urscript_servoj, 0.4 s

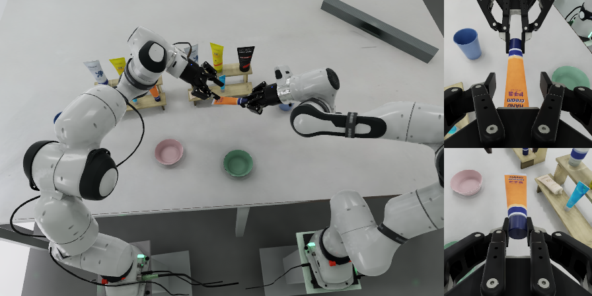R joints 97 -48 -74 -142 -21 162 -37, 499 -111 217, 26 73 -63, 94 -33 0, 25. L joints -22 13 -5 -97 -54 107 103, 524 -16 263, -24 -75 -61, -95 31 -2, 58. Camera -150 1 1143, 45 -1 -89, -7 -100 -2
servoj([1.6989, -0.8322, -1.2945, -2.4755, -0.3744, 2.8285, -0.6393]) # right
rq_move(183) # right
servoj([-0.3878, 0.2209, -0.0796, -1.6849, -0.9363, 1.8652, 1.8005]) # left
rq_move(86) # left

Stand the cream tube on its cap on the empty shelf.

servoj([1.6965, -0.8154, -1.2902, -2.4728, -0.3760, 2.8288, -0.6308]) # right
rq_move(255) # right
servoj([-0.4028, 0.2425, -0.0897, -1.6760, -0.9588, 1.8890, 1.7789]) # left
rq_move(87) # left
